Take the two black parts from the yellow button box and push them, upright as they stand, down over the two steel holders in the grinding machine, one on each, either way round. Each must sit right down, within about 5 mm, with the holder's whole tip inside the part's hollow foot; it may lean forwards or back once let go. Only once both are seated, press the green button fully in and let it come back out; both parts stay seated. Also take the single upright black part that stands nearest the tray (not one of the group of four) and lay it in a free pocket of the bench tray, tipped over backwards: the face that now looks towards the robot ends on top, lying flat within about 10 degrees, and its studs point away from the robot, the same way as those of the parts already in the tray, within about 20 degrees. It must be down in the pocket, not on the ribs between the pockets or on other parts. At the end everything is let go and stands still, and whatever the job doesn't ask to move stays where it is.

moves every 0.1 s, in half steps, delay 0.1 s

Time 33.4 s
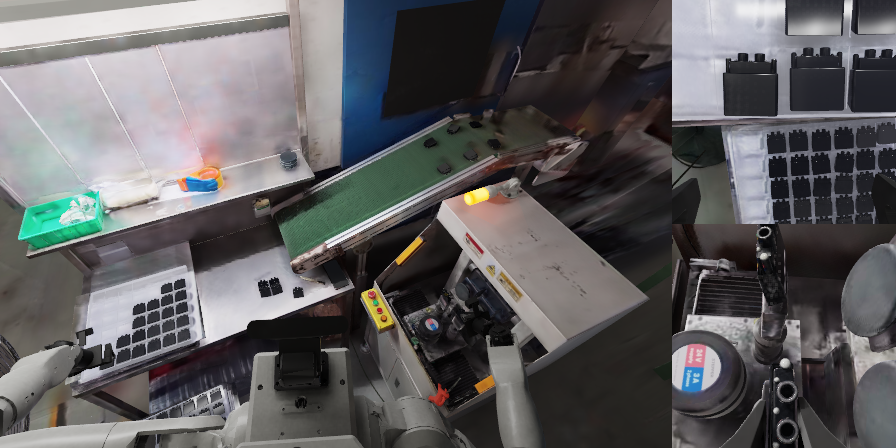C549 R627798396480568570592489537016e617754251 L288802352493597521594499535089e327677266

R500500500500500500490
hold
R500504498
R502504498
R500506498500500500522
R500504498500500500522
R500504498500500500519
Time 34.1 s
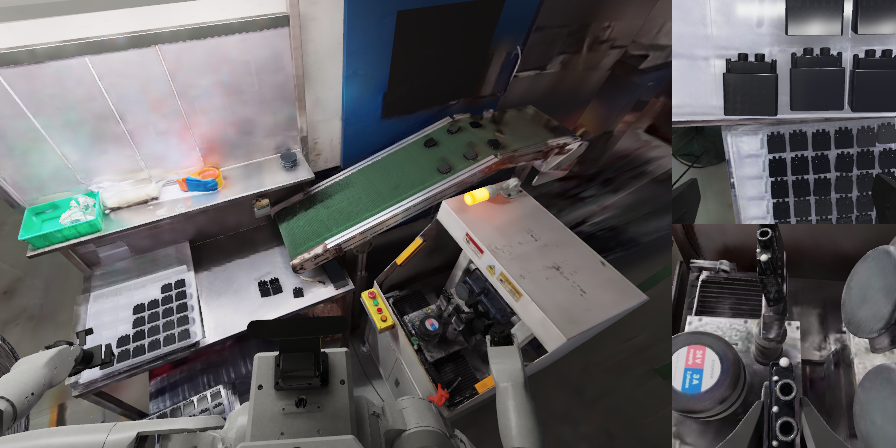C549 R627799396480568570592489537034e616754251 L288802352493597521594499535089e327677266

hold
hold
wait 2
R503472488
R505444478
R484436473
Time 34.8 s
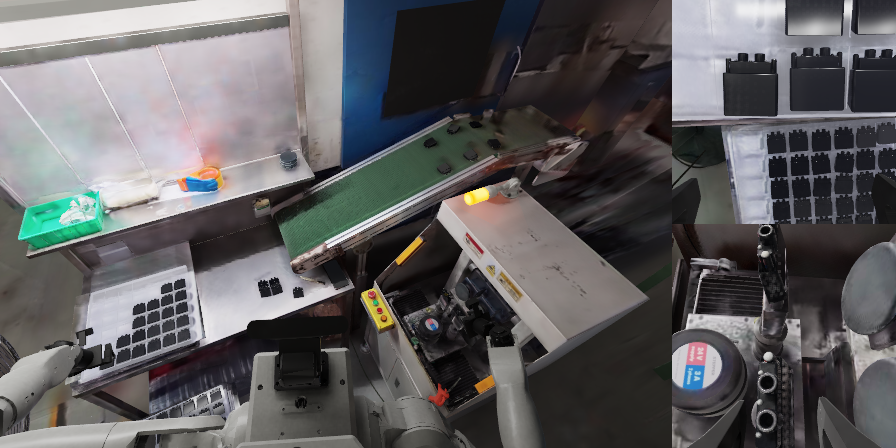C549 R628794394481568571592488536037e616754249 L288802352493597521594499535089e327677266

R453446475
R425474484
R420496489
R422504497
R452500499
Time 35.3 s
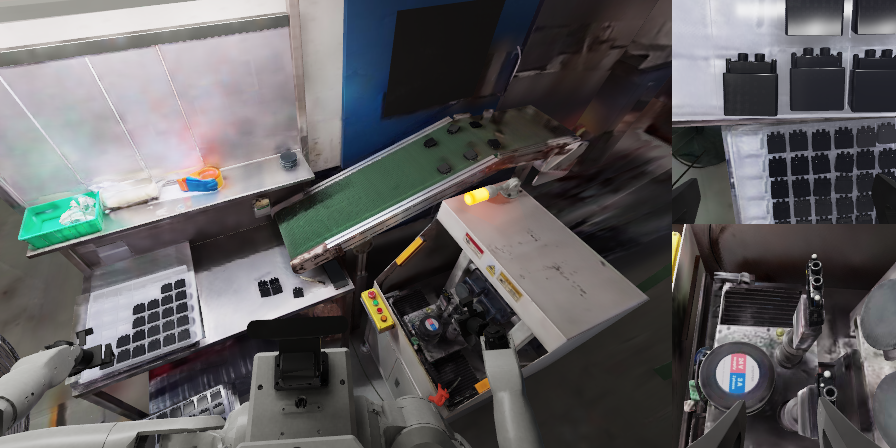C549 R613788390481569570592489537037e614754245 L288802352493597521594499535089e327677266

R457500512498500500500
R449506519498504500500
R430508524
R432510530498502502491
R446520537496504502491
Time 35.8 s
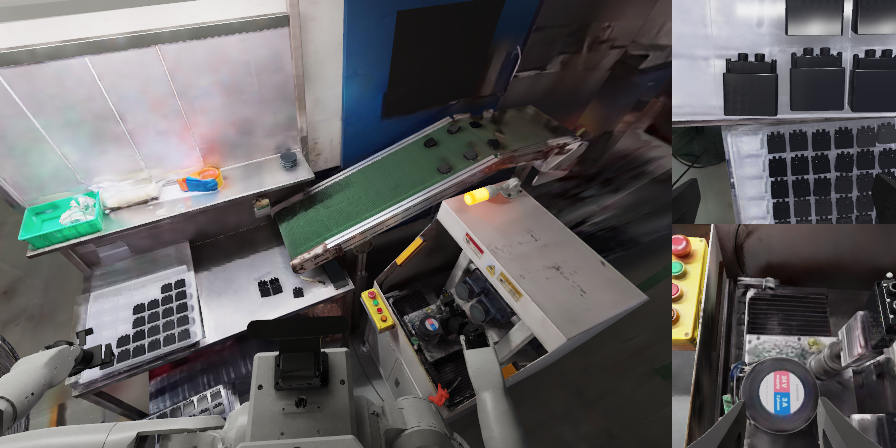C549 R599792393482571568593490535033e610760249 L288802352493597521594499535089e327677266

R445520545496504502495e495522550
R451522545496506502494e495522552
R449524543496504502494
R453520547498504502500
R472508534
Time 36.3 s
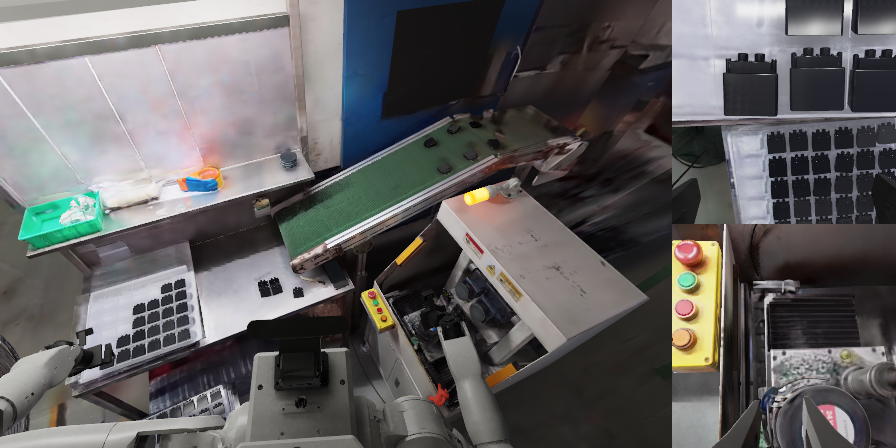C549 R586800403483574565595493532022e606766259 L288802352493597521594499535089e327677266

R468514532498504502493e496512538
R462524536494506502493e493514546
R446530541492504504500
R472504534
R470508534500504502494
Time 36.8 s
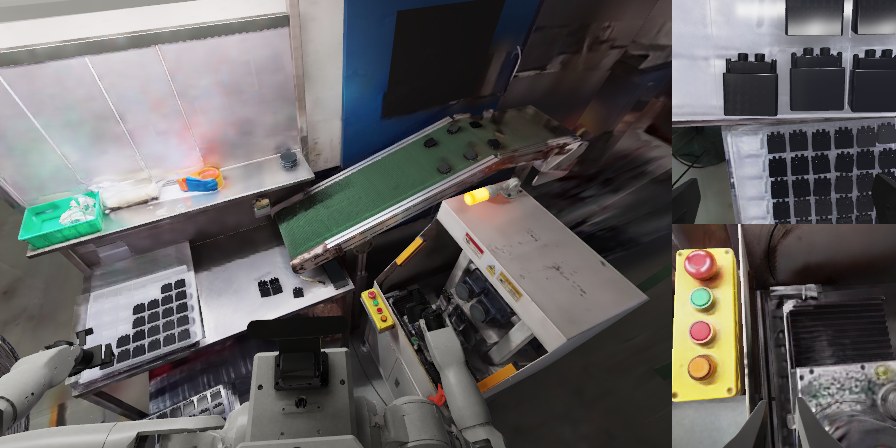C549 R575806410484576563596497529015e602771269 L288802352493597521594499535089e327677266

R460524536496504500494e487512545
R445534543494504502500e483514557
R462512532
R478506535500506502500
R466520538496506502500
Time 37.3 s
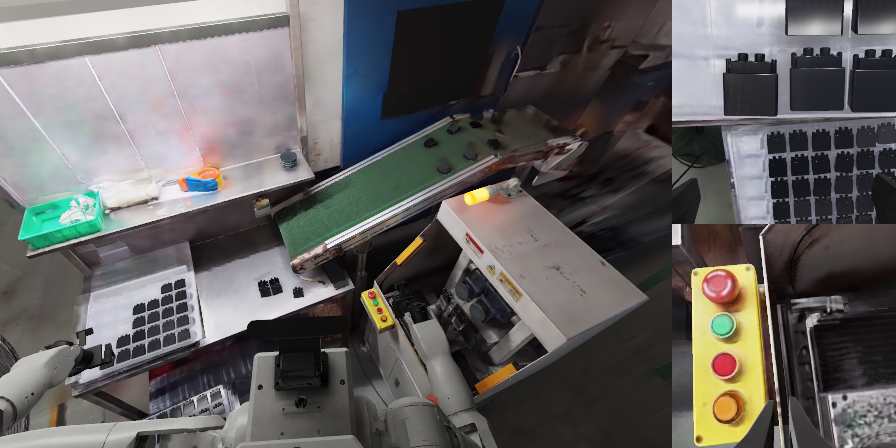C549 R567812417487578561597497525008e597775279 L288802352493597521594499535089e327677266

R446532541494504504500e492504562
R464512530
R480512529500502500492
R480522527500504498492e496500532
R469530524e500498534
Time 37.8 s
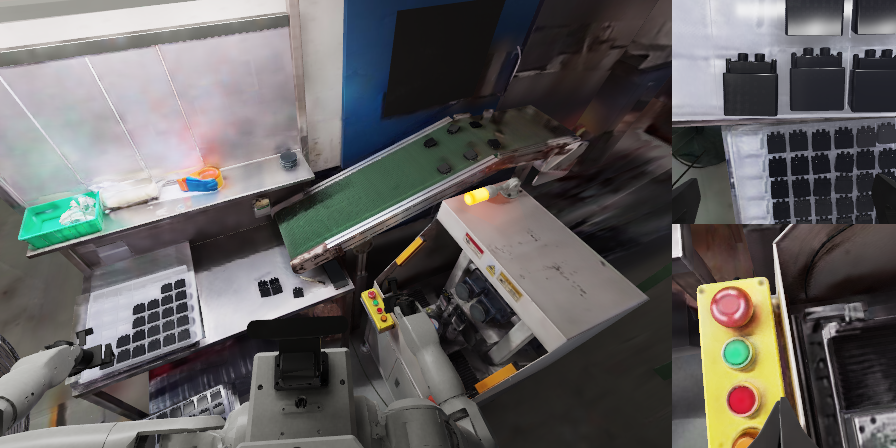C549 R558820423489581558598498521000e595776287 L288802352493597521594499535089e327677266

R463524516
R489510517
R497508516
R489510509e521484521
R488512505e527480522
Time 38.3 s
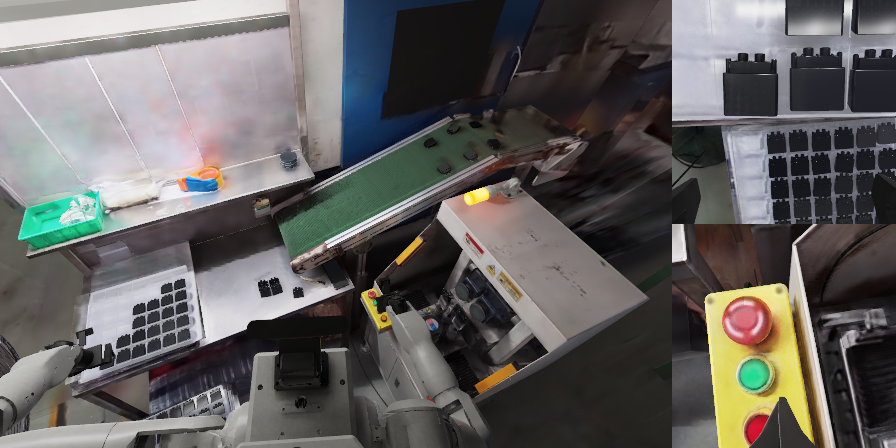C549 R551825426488581558598500521000e594776292 L288802352493597521594499535089e327677266

R494508504
R513500515
R501502512e517486519
R496506508e523482521
R500504506
